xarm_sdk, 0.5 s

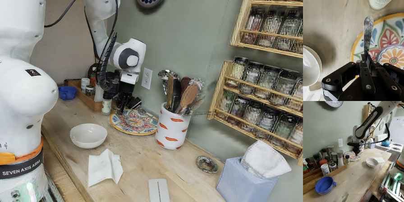R 441 148 76, -12 3 -99, 99 6 -12, 8. Camera -84 -513 495, 69 62 -37, 71 -68 17
arm.set_servo_cartesian([441.4, 148.1, 75.9, -173.1, -2.3, 93.3])
arm.set_gripper_position(79)

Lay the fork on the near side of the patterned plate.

arm.set_servo_cartesian([447.4, 140.0, 42.8, -171.8, -0.2, 91.7])
arm.set_gripper_position(4)
